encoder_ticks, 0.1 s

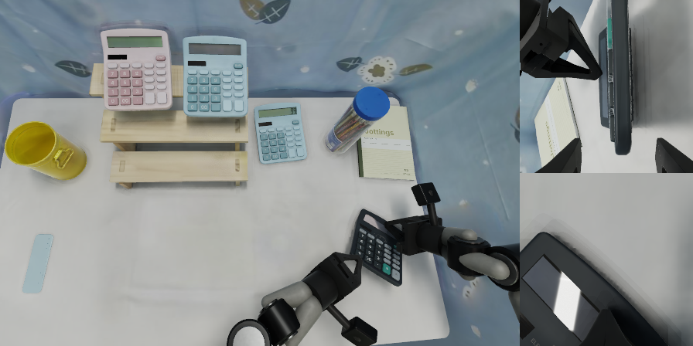R joints 19 53 10 -114 53 60 -10, 367 -319 25, 34 29 -89, 11 -96 -27, 0. L joints 12 25 -52 -113 -79 -8 -29, 291 -186 90, 31 -80 -50, -45 34 -83, 39. Camera 328 37 649, 28 -9 -96, -7 -99 8
2266,2655,2164,751,2651,2733,1930,0,2184,2332,1451,763,1154,1953,1721,39

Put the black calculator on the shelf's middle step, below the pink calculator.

2266,2655,2164,751,2651,2733,1930,0,2183,2276,1451,827,1145,1950,1733,35
